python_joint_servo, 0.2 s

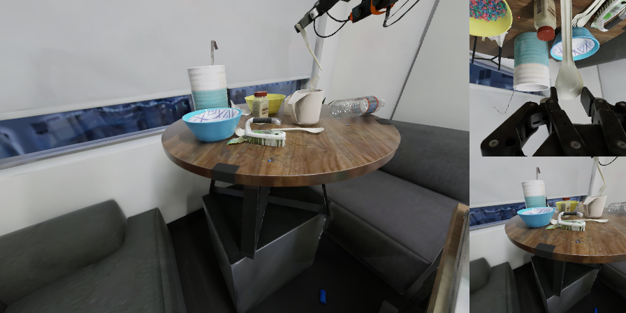R joints 28 -32 -34 -131 37 127 -76, 518 29 270, 46 67 -58, -81 59 4, 36. Camera 184 489 168, 74 -47 -47, -57 -82 -7
arm.servo_j([0.481, -0.562, -0.599, -2.284, 0.638, 2.212, -1.320])
arm.gripper.move(0.036)

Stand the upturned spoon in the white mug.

arm.servo_j([0.542, -0.575, -0.662, -2.301, 0.699, 2.199, -1.458])
arm.gripper.move(0.001)
